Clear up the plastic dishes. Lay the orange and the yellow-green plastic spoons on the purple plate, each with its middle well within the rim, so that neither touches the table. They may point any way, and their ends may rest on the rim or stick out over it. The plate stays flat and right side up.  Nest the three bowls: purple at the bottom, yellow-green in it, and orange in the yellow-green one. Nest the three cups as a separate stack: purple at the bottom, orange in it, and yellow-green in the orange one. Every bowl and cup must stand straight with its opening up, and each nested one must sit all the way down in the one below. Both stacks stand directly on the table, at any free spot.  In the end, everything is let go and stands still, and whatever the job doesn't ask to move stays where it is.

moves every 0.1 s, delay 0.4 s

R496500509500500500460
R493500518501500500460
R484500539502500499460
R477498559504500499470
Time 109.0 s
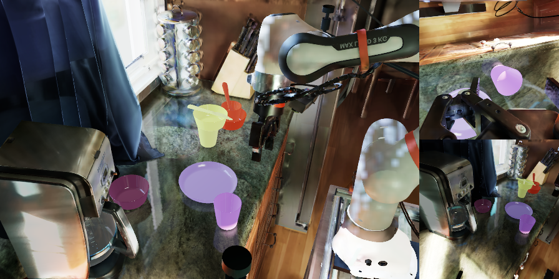C536 R532654441494596473453473416088e646573411

R469497578506499498480
R464498589507499497491
R461499594507499496500
R460500596508499495500
R459501597509498495500
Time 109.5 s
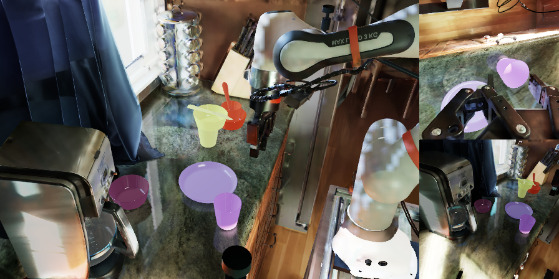C536 R529654449492597476452475416048e640570414

R459501598509498495500
R459502597509498496500
R460502598509498496500
R460504598509498496500
R461505598509498496500
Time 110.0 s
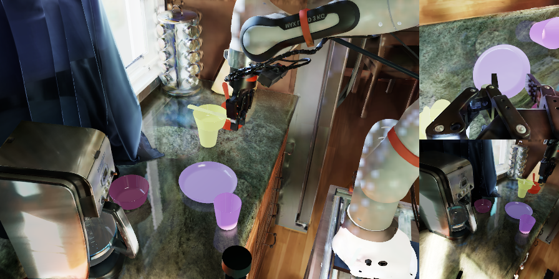C536 R517654480494599485451484414043e618561424

R464506590508498496500
R467507583507498496500
R473506565505498497500
R479504550504499498500
R486501531
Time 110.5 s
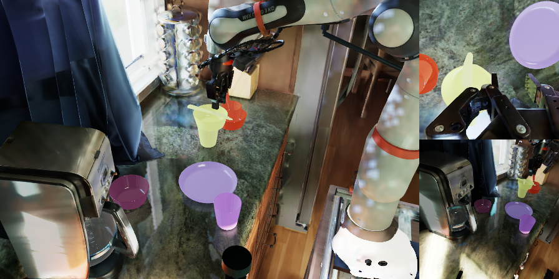C536 R504655511497600494451494413043e594561436

R491497519
R495495511
R497494508
R499494506
R499495506
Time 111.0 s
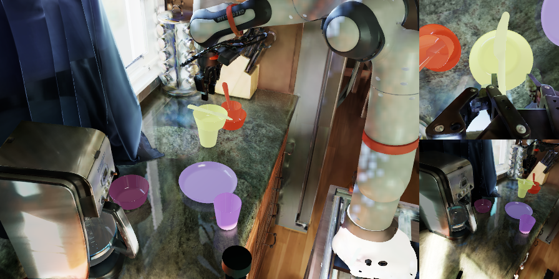C536 R497659530501600500451500413043e579565445

R500496505
R500498503
hold
hold
R499500498
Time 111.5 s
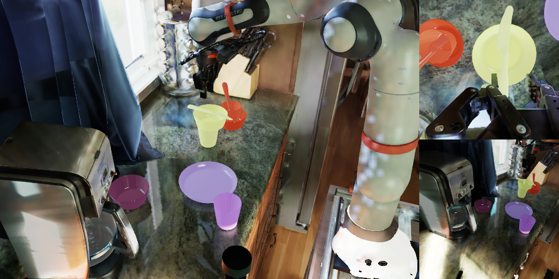C536 R496658531500600501451501413043e578566446

hold
hold
hold
hold
R501508498
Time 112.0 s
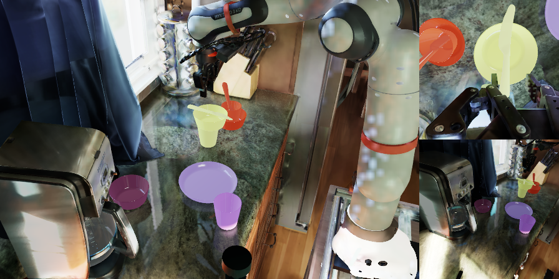C536 R496657532500600500452500412043e577566447

R502517496
R503532495500499500500
R503545495
R501547497
R500545499
R499533499502499502500
R498522499502499503500
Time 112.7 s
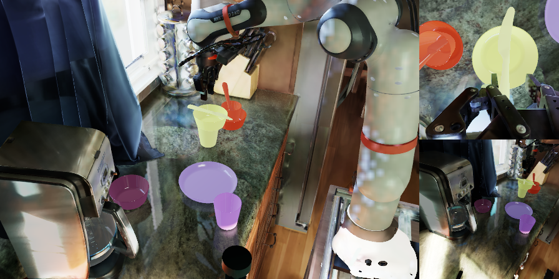C536 R497661531502600499452500412043e576567447

R498512499502499503500
R498506499502500503500
R499503499503500503500
R499503499503500503500
R499504499502500503500
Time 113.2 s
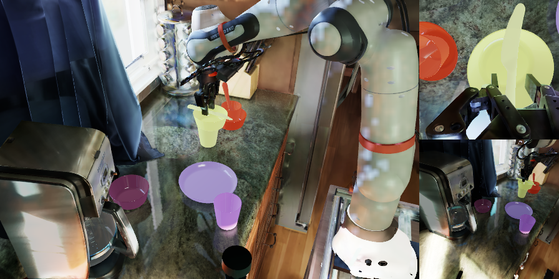C536 R497675531503600498453499412043e573569449

R499504499502500503500
R500503498502500502460
R500501497501500502460
R500499497501500501460
R500498497501500501471
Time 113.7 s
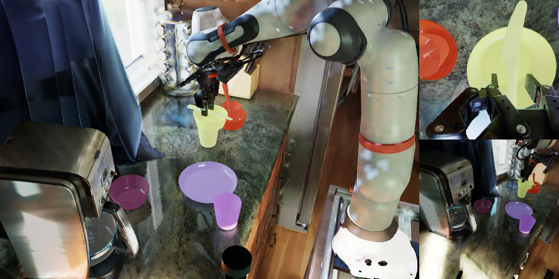C536 R497676531502600498453500412043e573569449

R501497497501500501482
R501498498501500501483
R502498498500500501483
R502498499500500500483
hold
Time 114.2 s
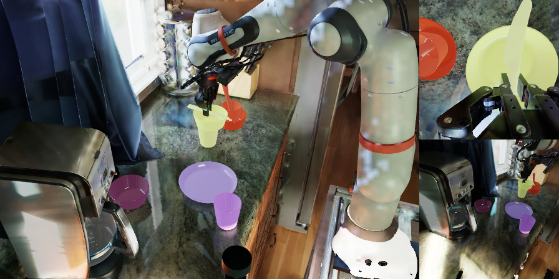C536 R496677531501600499453500412017e573569449

hold
hold
hold
hold
hold
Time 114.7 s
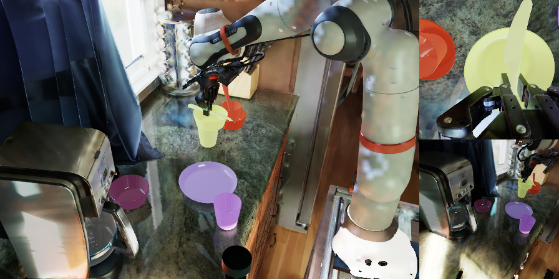C536 R497676531500600500453500412017e574568448

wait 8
R500492500
R500483500
R498471489500501500490
R496461477500501501490
R493468455501502502490
R491479438501503503490
R492502422502504504490
R493520416502504505490
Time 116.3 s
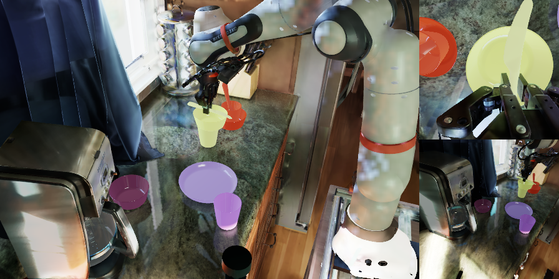C536 R496673530500600500454500411016e575567447

R494535418503505506490
R495543421504505507490
R496547426504505507490
R496548429504505507490
R497543438503505507490
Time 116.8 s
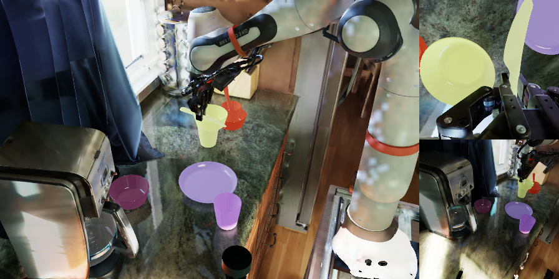C536 R491670509497600502452500412016e583563440

R497538446502504506490
R498527462502504505490
R498519475501504503490
R498511488501503503490
R497506495500503502490
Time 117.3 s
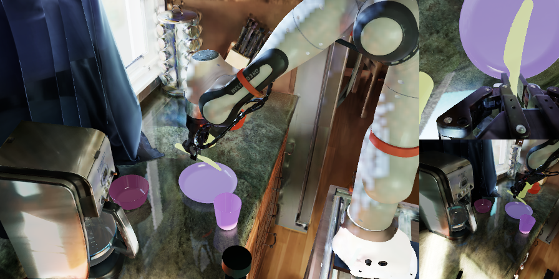C536 R487688482491599506449501414016e585562435

R497503499500502502490
R497502499
R497502499
R497502499
R498503499
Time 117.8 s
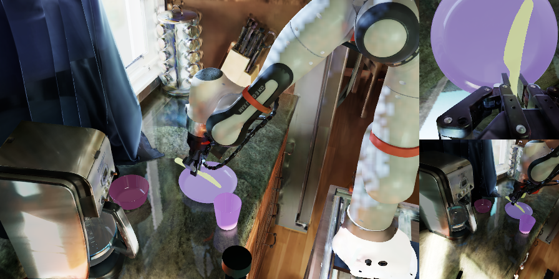C536 R487694474489599508448501414016e584562434

R499503499
hold
hold
hold
hold
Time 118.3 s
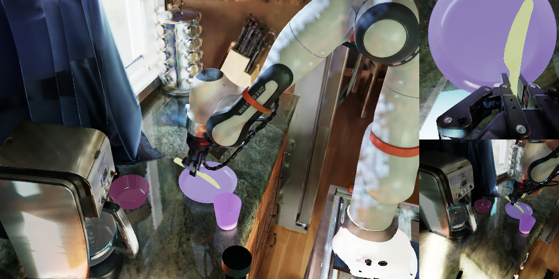C536 R486694474488599508447500415016e584562434

hold
R499507501501499500490
R499514503501498500490
R499524503501497500490
R500530503501496500490
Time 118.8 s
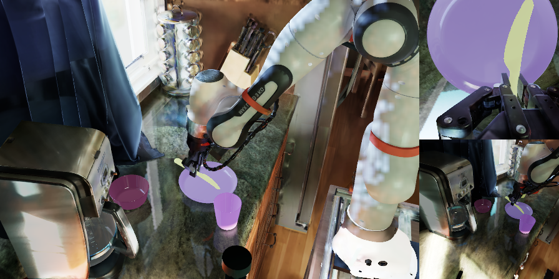C536 R486695474487599508447500415016e583562434

R500527502501496500490
R500521502501497499490
R500512503501497499490
R499505503501497500490
R499500503501497500518
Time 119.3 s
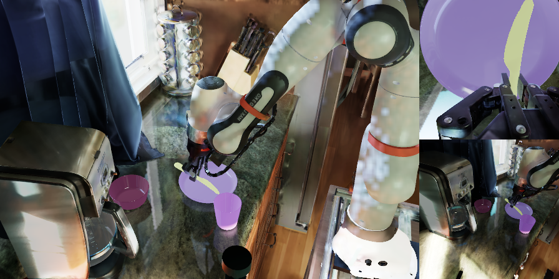C536 R486701474486599508447500415016e580563435

R499499503501497500518
R500499503501497500518
R500500503501497499508
R500500502
hold
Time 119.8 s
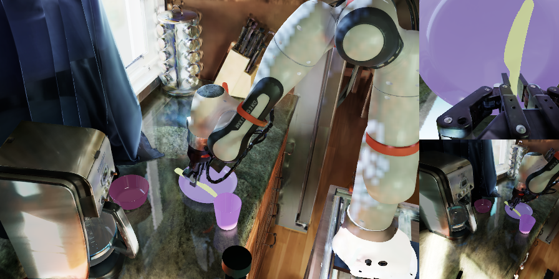C536 R486705474486599508447500415021e576565436

hold
R500490501
R501481500
R505461507498501500500
R511443513496502499500
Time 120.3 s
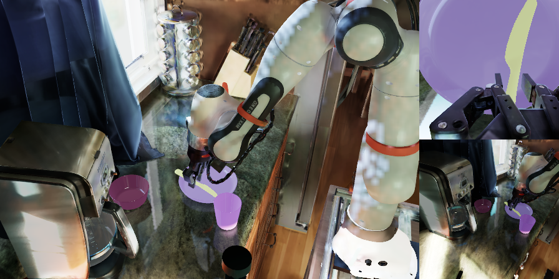C536 R486705474486599509449501414034e576565436

R519428527494504499500
R524421537491505500500
R528425547489506500500
R529432553488506500500
R528444559487506500500
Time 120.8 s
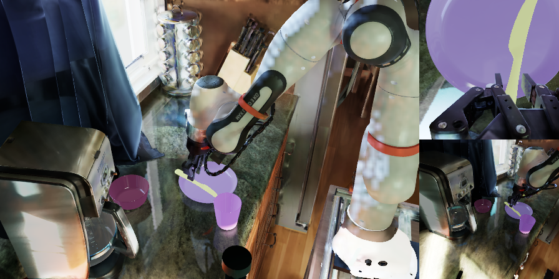C536 R486700476486599509450501414034e579564436

R526453562486506500500
R523462566486506501500
R521469569486506501500
R518480573486506501500
R516488576487505500500
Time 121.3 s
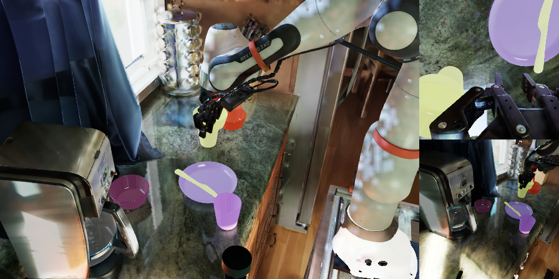C536 R496672499486599500443492418034e594560435

R512499571489504500500
R508507564490503500500
R501510546492501500500
R497511531493500500500
R493506516495500500500
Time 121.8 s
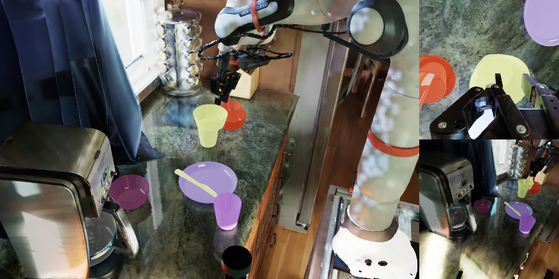C536 R509662527483598488436480425034e589562442

R491501505495500501500
R491496499496500502500
R492494496496500502500
R494494495496500502500
R494495495496500502500
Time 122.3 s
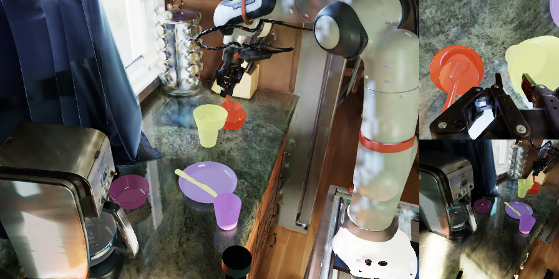C536 R513666544485598484434478428034e579568452

R495496497497500502500
R497498499
R498500499
R499501499
R499501499
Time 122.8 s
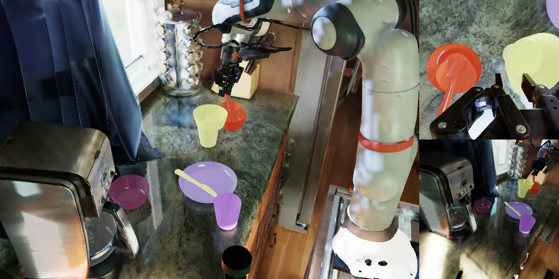C536 R511665543484597482435476428034e578568453

hold
hold
hold
hold
R499509498
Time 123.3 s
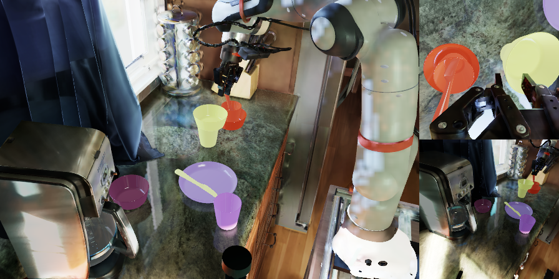C536 R511665543483597481435474428034e578569454

R498518496
R496529494
R495537493
R496534496
R497527497
R498516499
R499508500
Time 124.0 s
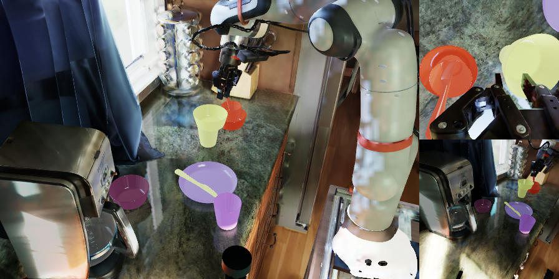C536 R510668542483596479435474429034e577569454

R500504500502501502500
R500503500
R501503500
R501503500
R501501498502500501466
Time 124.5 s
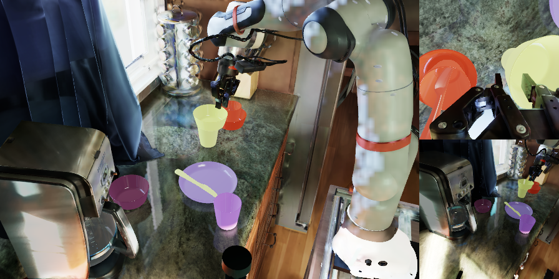C536 R509676541484596478435473429034e574571456

R501499497501500500466
R500498496500500500470
R500497497500500500481
R500497498500500500491
R500498498
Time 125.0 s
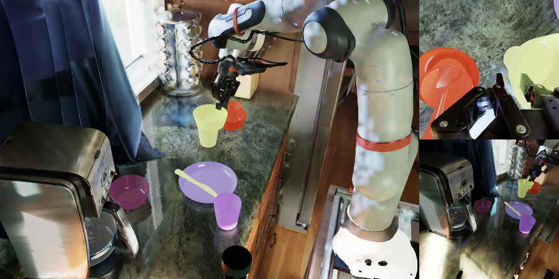C536 R509678542483597480435474429024e574571455

hold
hold
hold
hold
hold
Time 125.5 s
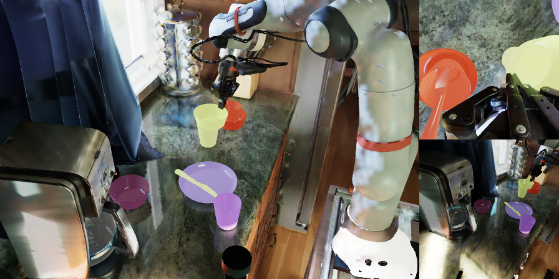C536 R509677541482596480435474429002e575570455

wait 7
R498492498
R496484495
R484481481
R474480467500502500498
R460485448499503499498
R452491433499504499498
R446498426500504500498
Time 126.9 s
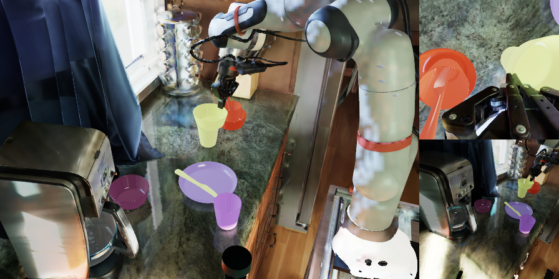C536 R508675540482597481435474429002e575570454

R445503425501505500498
R447507426501506500498
R449509428500506500498
R450511430500507500498
R450512431500507500498
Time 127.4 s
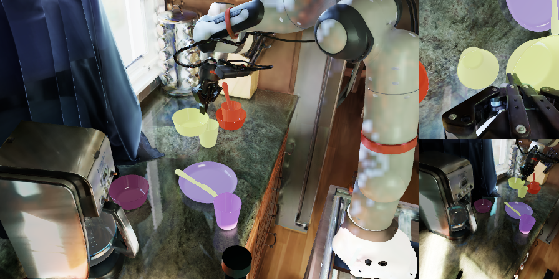C536 R493671523482597481432474431002e576567448

R449514432500507500498
R447516433500506500498
R450519441501505500498
R453522449501504500498
R463520465501503499498
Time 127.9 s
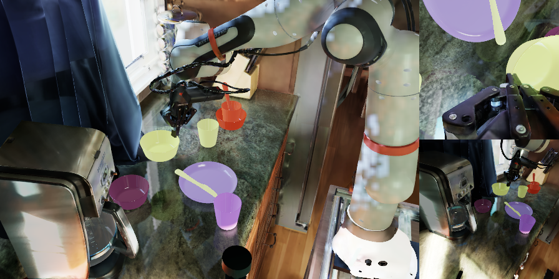C536 R469674492481596482427474437002e573566441

R471516479
R480510493
R486506502
R489504505
R491503505
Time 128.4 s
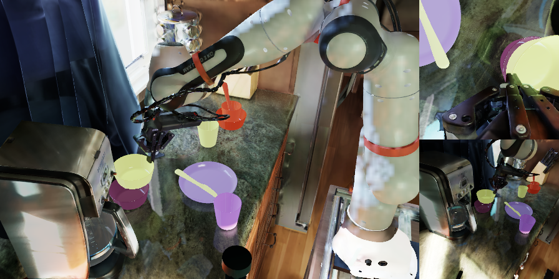C536 R453680468479596483425473440002e568568436

R492504505
R493504504
R495504503
R497502502
R500500500
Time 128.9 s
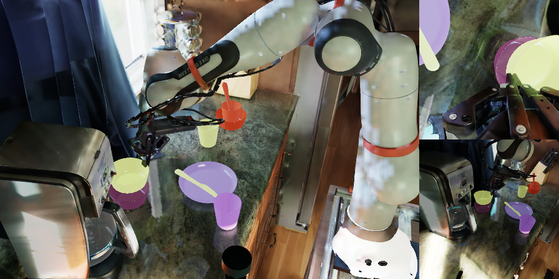C536 R450681467479597484424474441002e565569436

R501499499
R502498498
R503498498
R503498498
R503498499
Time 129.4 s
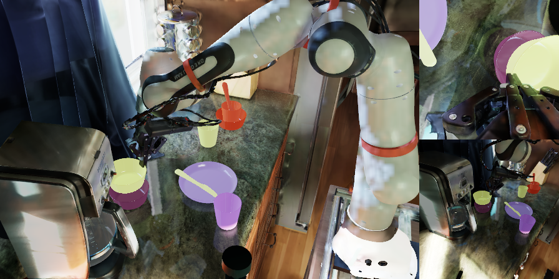C536 R448682468479597485424474441002e563571437

R503498499
R503498499
R503498499
R503498498
R503498499
R502498499
R502499499
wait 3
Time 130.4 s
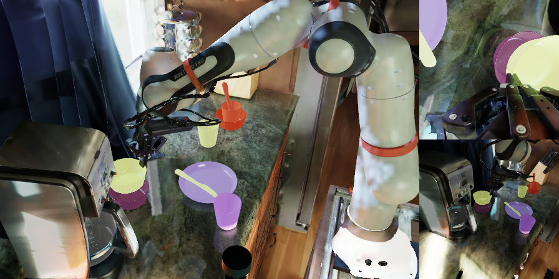C536 R448682468480597484424474441002e563571437

hold
R501511500
R501522500501501499498
R500533501
R496543502
R492540503
R490534503
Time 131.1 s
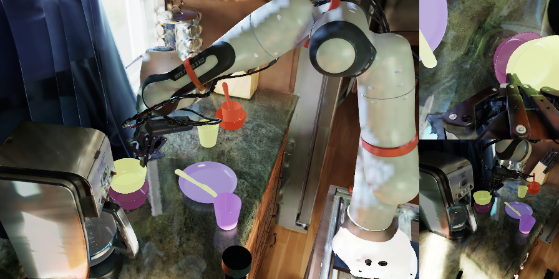C536 R449682468480597484424474441002e563570437

R490522503501500503498
R490513503500500504498
R490507503500500504498
R490506503500500504498
R490506503500500504524
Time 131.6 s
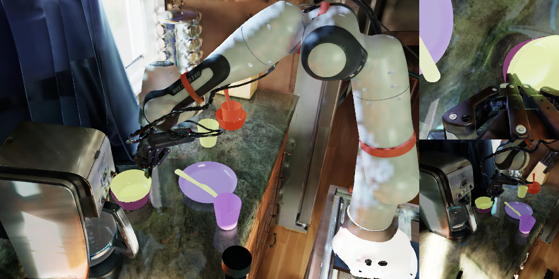C536 R451693467484597485422478441002e560573437

R490506502500500504524
R491506502500499503521
R494506502500499502511
R496504501
R497502501
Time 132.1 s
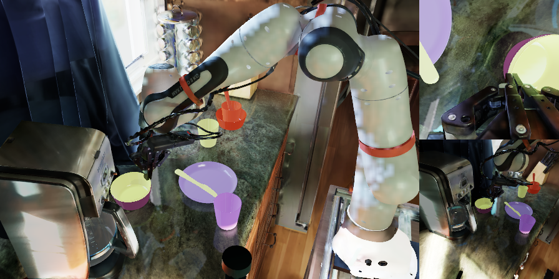C536 R451694467483597485422477442010e559573438

R498500500
R498498500
R498498500
R499498500
hold
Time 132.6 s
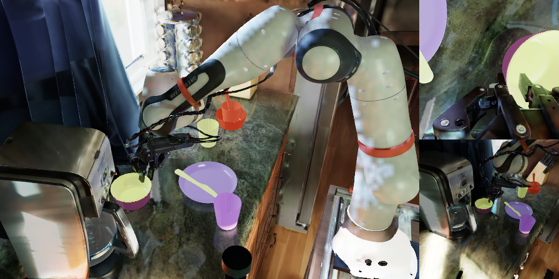C536 R449696468480597485423475441026e557574438

hold
hold
R502491501
R503483501
R511468512501501499518
